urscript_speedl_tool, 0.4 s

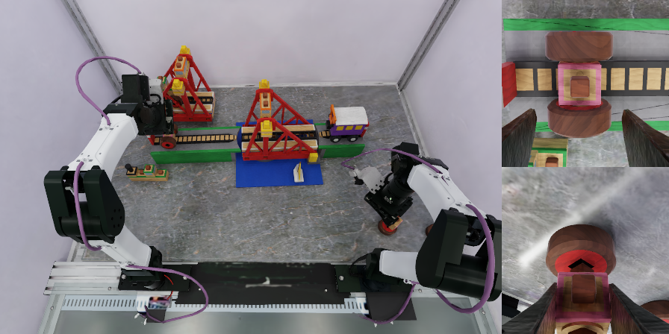R 380 796 268, 0 100 -2, 76 2 65, 31. L -301 700 537, 0 79 62, 100 -1 1, 55. Camera 850, -3 87 49, 100 3 0

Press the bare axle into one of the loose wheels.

speedl(in_tool([-0.002, -0.003, 0.016, 0.01, -0.01, 0.00]), a=5) # right
rq_move(204) # right
speedl(in_tool([0.000, 0.000, 0.000, 0.00, 0.00, 0.00]), a=5) # left
rq_move(92) # left
